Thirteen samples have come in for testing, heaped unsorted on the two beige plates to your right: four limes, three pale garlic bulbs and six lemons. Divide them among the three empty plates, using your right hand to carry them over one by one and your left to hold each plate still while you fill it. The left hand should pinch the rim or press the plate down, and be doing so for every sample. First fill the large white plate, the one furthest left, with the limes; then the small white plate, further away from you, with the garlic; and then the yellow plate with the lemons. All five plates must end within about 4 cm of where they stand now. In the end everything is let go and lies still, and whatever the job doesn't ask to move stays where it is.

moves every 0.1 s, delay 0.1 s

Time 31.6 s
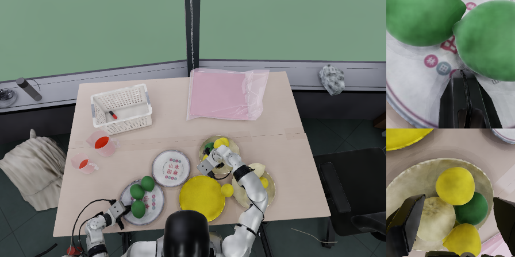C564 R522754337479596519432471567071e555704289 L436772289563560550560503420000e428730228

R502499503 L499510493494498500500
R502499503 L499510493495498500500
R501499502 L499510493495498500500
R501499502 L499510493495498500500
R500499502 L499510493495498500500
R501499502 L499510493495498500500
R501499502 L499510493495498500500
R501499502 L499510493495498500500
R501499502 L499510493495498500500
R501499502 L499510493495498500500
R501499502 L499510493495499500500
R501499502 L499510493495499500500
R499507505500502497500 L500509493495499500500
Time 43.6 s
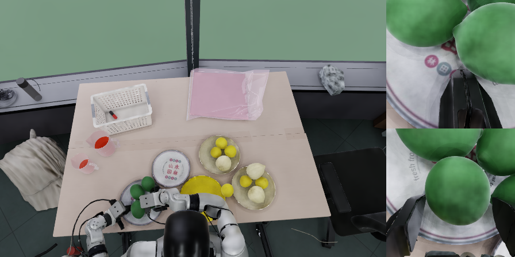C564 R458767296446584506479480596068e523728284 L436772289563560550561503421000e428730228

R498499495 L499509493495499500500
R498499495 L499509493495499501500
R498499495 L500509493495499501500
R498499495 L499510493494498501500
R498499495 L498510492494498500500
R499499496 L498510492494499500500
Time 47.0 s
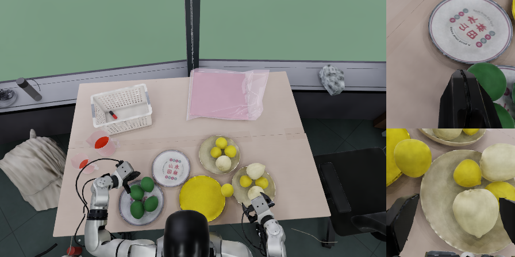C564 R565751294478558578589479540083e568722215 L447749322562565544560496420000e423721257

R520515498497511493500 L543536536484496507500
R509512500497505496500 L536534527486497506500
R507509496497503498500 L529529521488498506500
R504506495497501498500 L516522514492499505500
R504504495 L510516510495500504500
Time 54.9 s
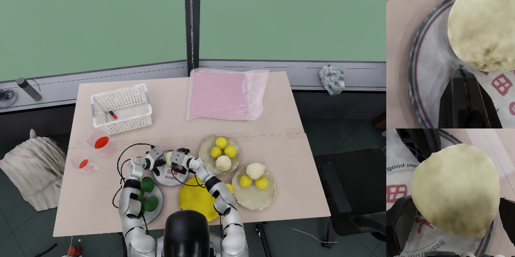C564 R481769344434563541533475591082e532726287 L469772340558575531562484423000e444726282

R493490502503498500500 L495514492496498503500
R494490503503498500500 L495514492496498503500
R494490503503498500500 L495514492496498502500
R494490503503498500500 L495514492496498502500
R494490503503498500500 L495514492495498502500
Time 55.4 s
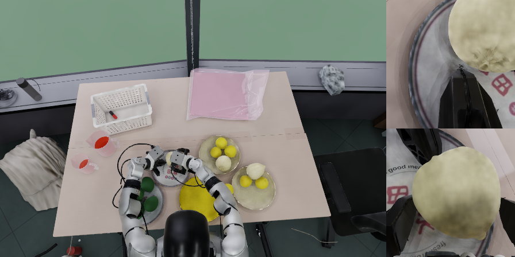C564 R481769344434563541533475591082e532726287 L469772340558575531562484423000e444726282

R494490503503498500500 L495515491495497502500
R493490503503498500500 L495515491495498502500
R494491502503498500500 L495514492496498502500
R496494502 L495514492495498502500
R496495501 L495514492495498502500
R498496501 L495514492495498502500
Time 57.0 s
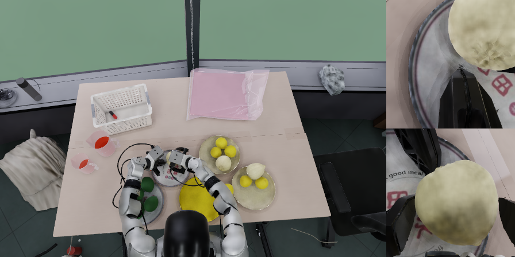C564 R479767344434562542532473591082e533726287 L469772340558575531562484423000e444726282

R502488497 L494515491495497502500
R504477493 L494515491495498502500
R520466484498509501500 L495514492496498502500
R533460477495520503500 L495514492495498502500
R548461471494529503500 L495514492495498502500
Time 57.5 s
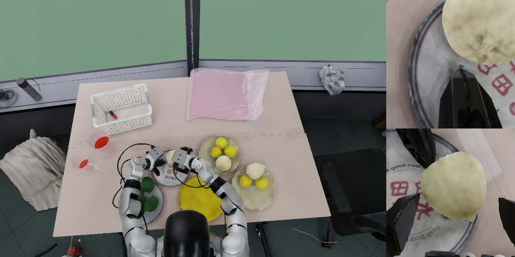C564 R487762342439564547539473588082e540727285 L469772340558575531561484423000e444726282

R556464471495534501500 L495514491495498502500
R568474477496538499500 L495514492496498503500
R575481481497540498500 L495514492496498503500
R575492486497541500500 L495514491495498502500
R568498487496538503500 L495514492495498502500
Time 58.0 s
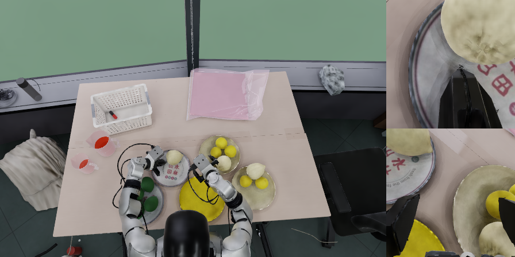C564 R516752333474567569581476554082e550735277 L469772340558575531562484423000e444726282

R554505492495534507500 L495514492495498502500
R547508499495531508500 L495514492495498502500
R528512505497521507500e512499492 L495514491496498502500
R514514507498513505500e514496495 L495514492496498503500
R504510506499505502500 L495514492496498502500
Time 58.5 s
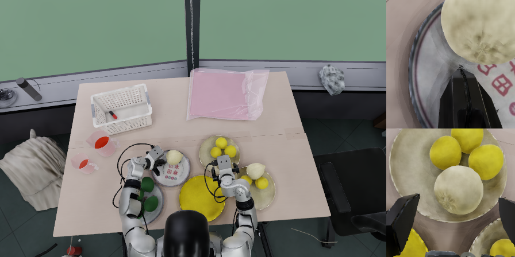C564 R537755331501571571598485513082e555738271 L469772340558575531562484423000e445726282

R498506503 L495514491495498502500
L495514491495498502500
L495514492495497502500
L495514492495498502500
L495514491495498502500
L495514491495498502500
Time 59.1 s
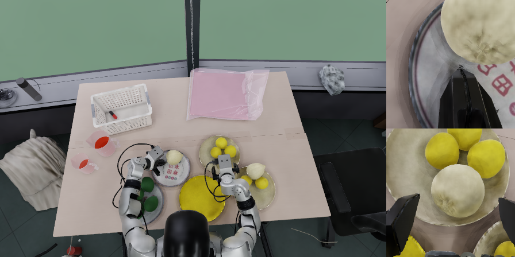C564 R537757332502571570599487511082e557737270 L469772340558575531562484423000e444726282

L495514491495498502500
L495514492495498502500
L495514492495498502500
L495514491495498502500
L495514491496498502500
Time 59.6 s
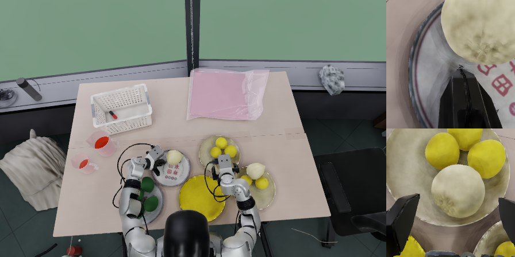C564 R537757332502571570599487511082e557737270 L469772340558575531562484423000e445726282

L495514492496498502500
L495514492495498502500
L495514491495498502500
L495514491495498502500
L495514491495498503500
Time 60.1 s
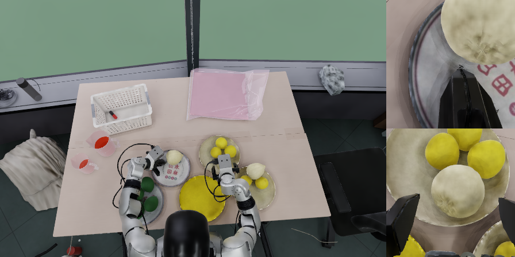C564 R537757332502571570599487511082e557737270 L469772340558575531562484423000e445726282

R500507505503501499500 L495514491495498502500
R500515510506503497500 L495514492495498502500
R503522515507504496500 L495514492495498502500
R503524518506503496500 L495514491495498502500
R503521515504502498500 L495514491496498503500
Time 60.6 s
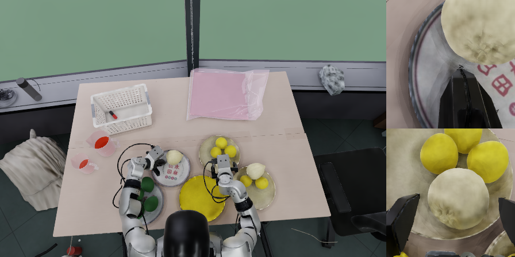C564 R537762335506567574598484507082e557738269 L469772340558575531562484423000e445726282

R504517512 L495514491496498502500
R502511508 L495514492495498502500
R502509506 L495514492495498502500
R501504504500500500465 L495514491495498502500
R500502502500500500465 L495514491495498502500
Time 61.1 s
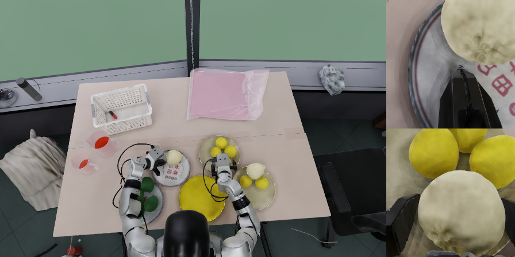C564 R539768340508566575598482505076e556738269 L469772340558575531562484423000e445726282

R499500501500500500478 L495514491495498502500
R500500500500500500480 L495514491495498502500
R495489498500500500480 L495514492495498502500
R491477496500500500480 L495514492495498502500
R473466492501494503490 L495514491495498502500
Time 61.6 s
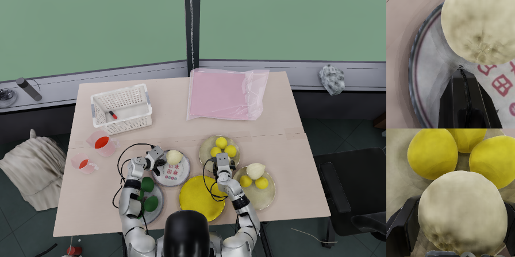C564 R538767340509565575598481505068e555738270 L469772340558575531562484423000e444726282

R456463488501488506490 L495514491496498502500
R437473482500478510490 L495514491496498502500
R426483478499470513490 L495514491495498502500
R420497475498465515490 L495514491495498502500
R415504473498461516490 L495514491495498502500
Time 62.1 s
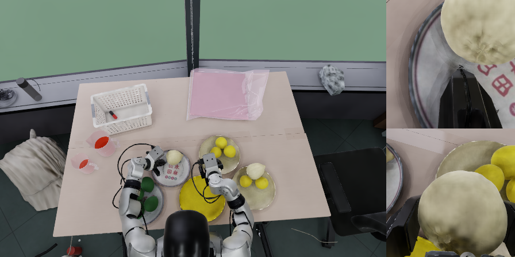C564 R520755335487564575596490525068e551738273 L469772340558575532562485423000e444726281

R417508471499463516490 L495514491495498502500
R421508470500466515490 L495514491495498502500
R433512474500473512490 L495514492495498502500
R441514479500480509490 L495514491495498502500
R459517491501488506490 L495514491495498502500
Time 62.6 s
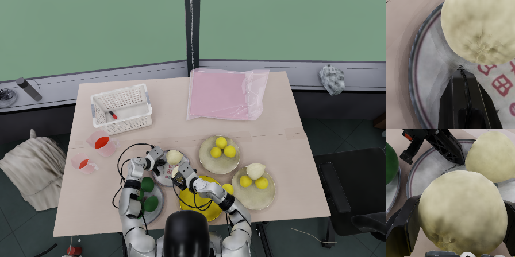C564 R483760323436557551568512573068e547737275 L469772340558575532562485423000e444726281

R473518500501494503490 L495514491495498502500
R484514504 L495514492495498502500
R488510504 L495514492495498502500
R492504502501500501515 L495514491495498502500
R494500501501500501515 L495514491495498502500
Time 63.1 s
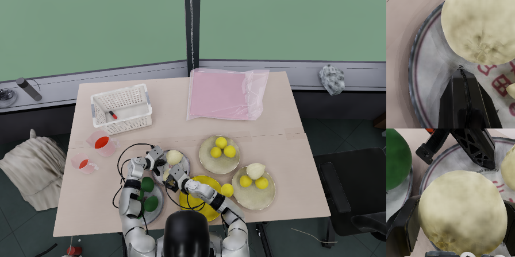C564 R474767322431555546562513578069e542738276 L469772340558575531562484423000e445726282

R495497499500499502512 L495514491495498502500
R496498499 L495514491495498502500
R496497498 L495514491495498502500
R497497499 L495514491495498502500
R496497499 L495514491495498502500
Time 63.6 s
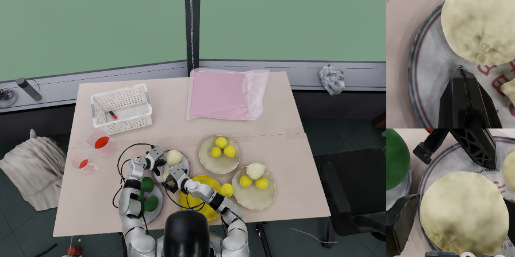C564 R474767323430555546562513578082e541738276 L469772340558575531562484423000e444726282

R496497499 L495514491495498502500
R497497499 L495514492495498502500
R496497499 L495514491495498502500
R496497499 L495514491495498502500
R496497499 L495514491496498502500
R496496498 L495514492496498502500
R496497498 L495514492495498502500
R497497499 L495514491495498502500
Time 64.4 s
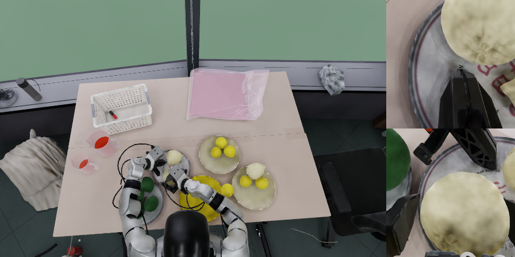C564 R473767323430555546561513578082e541738276 L469772340558575532562484423000e444726281

R498497499 L495514491495498502500
R497497499 L495514491495498503500
R497497499 L495514491495498502500
R498498499 L495514491495498502500
R498498499 L495514491495499502500
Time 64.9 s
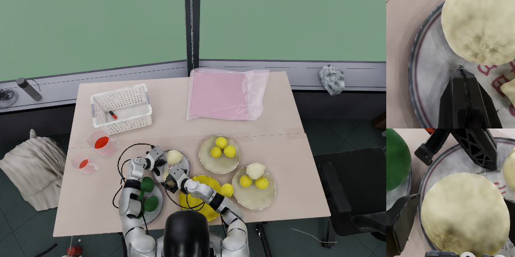C564 R473767323430555546561513578082e541738276 L469772340558575531562484423000e444726282

R497498499 L495514491495498502500
R498498499 L495514491495498502500
R498498499 L495514491495498502500
R498497499 L495514491496498502500
R498498499 L495514492496498502500
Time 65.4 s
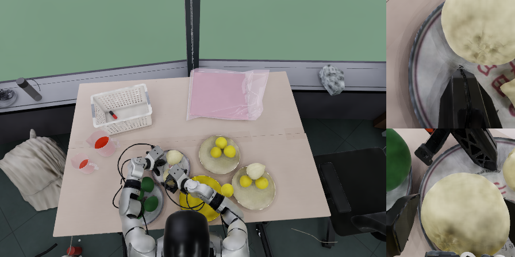C564 R473767323430555546561513578082e541738276 L469772340558575531562484423000e444726282

R503489498 L495514491495498502500
R510480497 L495514491495498502500
R530471495500504498500 L495514491495498502500
R546467492499508496500 L495514491495498502500
R560468489498512495500 L495514492495498502500
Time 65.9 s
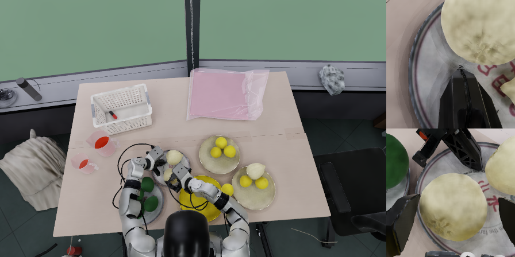C564 R478762323432555548563511577082e545737276 L469772340558575532562485423000e444726281

R566470489498513496500 L495514491495498502500
R572473491498515498500 L495514491495498502500
R574475493499516499500 L495514491495498502500
R574478494499516502500 L495514491495498502500
R574480495498517503500 L495514491495498502500
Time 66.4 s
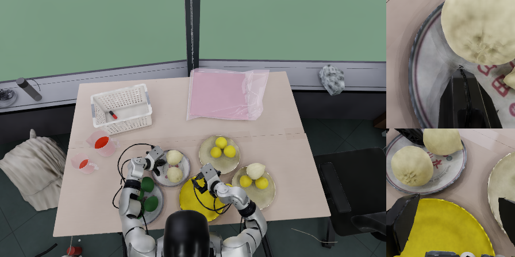C564 R513751320451562562581507558082e563734266 L469772340558575532562484423000e444726281

R575482496497518505500 L495514491495498502500
R575482497497519507500 L495514491495498502500
R578486497495521507500 L495514491495498502500
R580488497494522507500 L495514491495498502500
R577494496493522506500 L495514492495498502500
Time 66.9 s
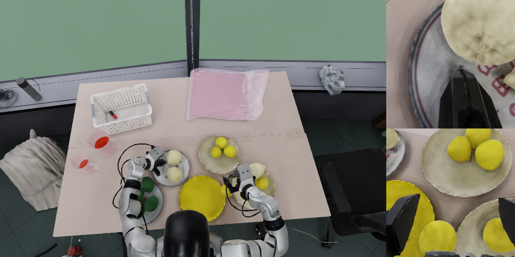C564 R547745318467564569594515531082e575727252 L469772340558575532562484423000e444726281

R574500495492522505500e512477481 L495514491495498502500
R560508499492520503500e508482490 L495514491495498502500
R546512503493517503500 L495514491495499502500
R524515508496512502500 L495514491495499502500
R513517507496508500500 L495514491495498502500
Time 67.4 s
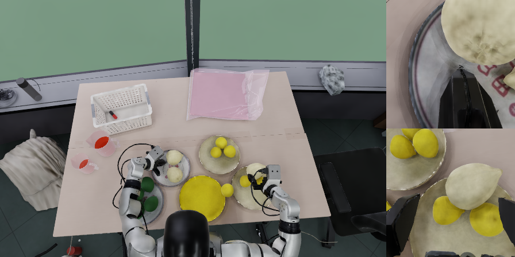C564 R571747318481570569597524503082e579720247 L469772340558575531562484423000e444726281

R505511505498504500500 L495514491495498503500
R505507500 L495514491495498503500
R505502498 L495514491496498502500
R503501499 L495514491496499502500
R504501498 L495514491495498502500
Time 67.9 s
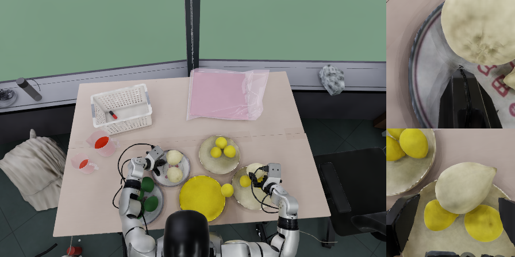C564 R573751320483571569597524499082e578721249 L469772340558575532562485423000e444726281

R504501498 L495514491495498502500
R504500499 L495514492495498502500
R504500498 L495514491495498502500
R504500498 L495514491495498502500
R503500498 L495514491495498502500
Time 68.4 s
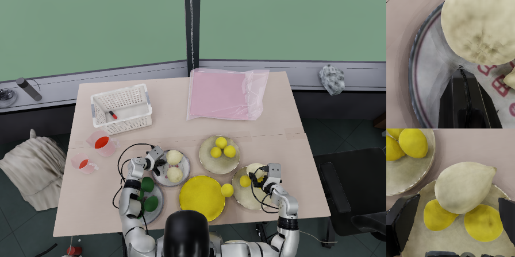C564 R573751320483571568597524498082e578721249 L469772340558575532562485423000e444726281

R503500498 L495514491495498502500
R503500498 L495514491495498502500
R503500498 L495514491495498502500
R503508503 L494514491495498502500
R502516508 L495514492495498502500
R500524513 L495514491495498502500
R499527515 L495514491495498502500
R499523513 L495514491495498502500
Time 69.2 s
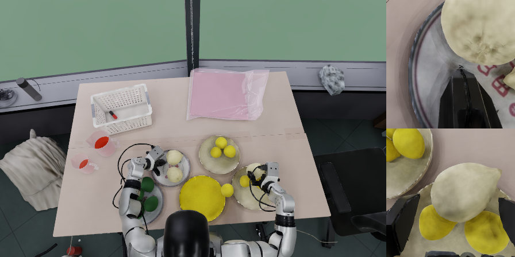C564 R572756323483571569597525498082e577723251 L469772340558575532562484423000e444726281

R500519509 L495514491495498502500
R501513505 L495514491495498502500
R501510504 L495514491495499502500
R501505503500501499466 L495514491495498502500
R501503501500501499466 L494514491495498502500
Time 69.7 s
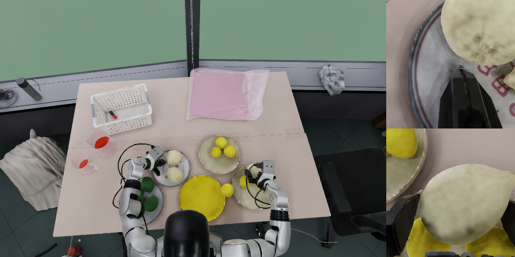C564 R571763327484571568597524498078e575726254 L469772340558575532562484423000e444726281

R502501500500501500474 L495514491495498502500
R502501500500500500475 L495514491495498502500
R497491502500500500475 L495514491495498502500
R493482504 L495514491495498502500
R482473518498499500490 L495514491495498502500
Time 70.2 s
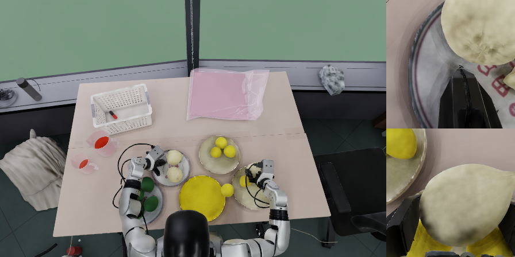C564 R571762327485572568597523497073e574725257 L469772340558575531562484423000e445726282

R473468532497496501490 L495514491495498502500
R463473540493494500490 L495514491495498502500
R457483539488493500490 L494514491495498502500
R446492530486493498490 L495514491495498502500
R443500520484493496490 L495514491495498502500
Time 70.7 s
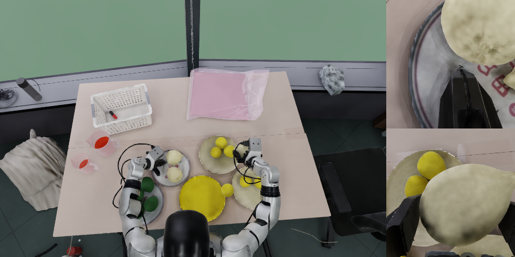C564 R553746345478573565597525506073e566718276 L469772340558575531562484423000e445726282

R436509505483492496490 L495514491495498502500
R434509498484493496490 L495514491495498502500
R434516483483493497490 L495514491495498502500
R435516474483493499490 L495514491495498502500
R439518466484493501490 L495514491495498502500
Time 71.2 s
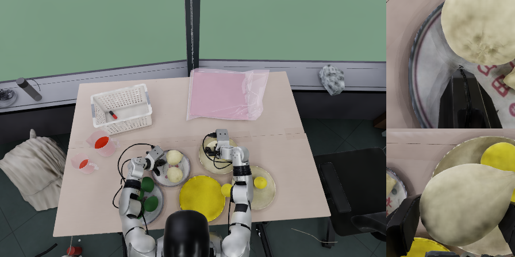C564 R523750345475587542597522512073e546713291 L469772340558575531562484423000e445726282

R444518463485494502490 L495514491495498502500
R454518472488495503490e479511498 L495514491495498502500
R462517483491496503490e485500500 L495514491495498502500
R474515494496498501490 L495514491495498502500
R478513498 L495514491495498502500
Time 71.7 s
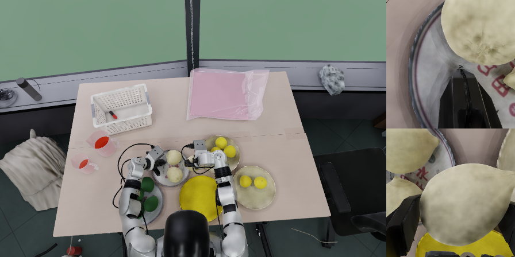C564 R502760333470593521595528514073e534718291 L469772340558575531562484423000e445726282

R484508501 L495514491495498502500
R485505501 L494514491495498502500
R486504501 L495514491495498502500
R487504500 L495514492496499502500
R488504500 L495513492496499502500
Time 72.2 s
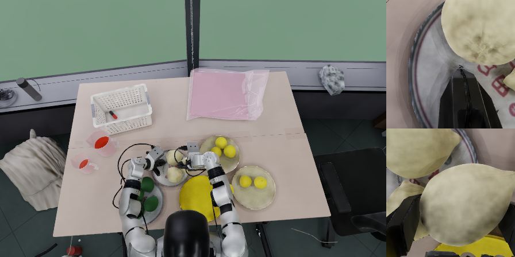C564 R495764332469593520595529514073e530717291 L469772340558575532562484423000e444726281

R489504500 L495513492496499502500
R490503500 L495513492496498502500
R491503500 L495513492495498502500
R494502500500499498514 L495513492495498502500
R497501500501499498512 L495514492495498502500
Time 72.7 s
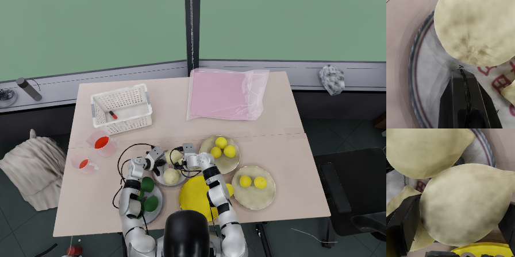C564 R491765332468593520595529514073e527716291 L469772340558575532562484423000e444726281

R499501500501499499509 L496512492496498502500
R498499500 L496512492496499502500
R498498500 L495513492495498502500
R498497500 L495513492495498502500
R498497500 L496512492496499502500
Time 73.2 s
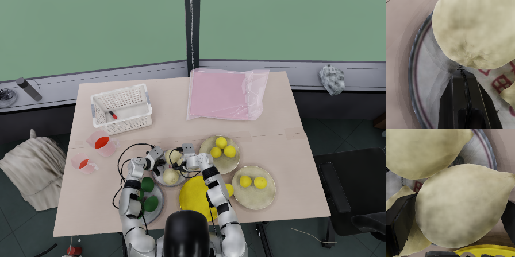C564 R491766332469593520595528514083e526716291 L469772340558575532562485423000e444726281

R498498500 L496512492496499502500
R498498500 L495513492495498502500
R498498500 L495513492495498502500
R499497500 L495513492495498502500
R499497501 L495513492496498502500
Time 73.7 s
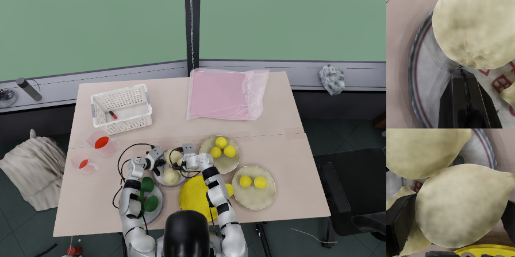C564 R491767332469593520595528514083e526716291 L469772340558575532562485423000e444726281

R498497501 L495513492496498502500
R498498500 L495513492495498502500
R499497501 L495513492495498502500
R499497501 L495513492495498502500
R498497501 L496512492496499502500
R501487501 L496513492495499502500
R505478501 L495513492495498502500
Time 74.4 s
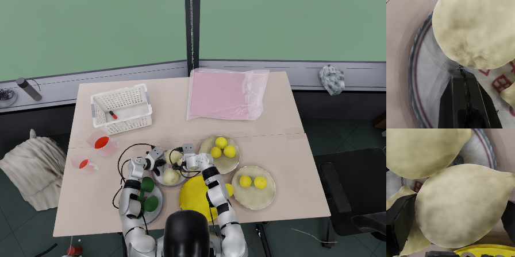C564 R491766332470593520595528514083e527716291 L469772340558575532562485423000e444726281

R515465500507491501500 L495513492495498502500
R524460499512484503500 L496512492496499502500
R541464497521476504492 L495513492496498502500
R551471493527471503492 L495513492496498502500
R554476477531470501495 L495513492496498502500
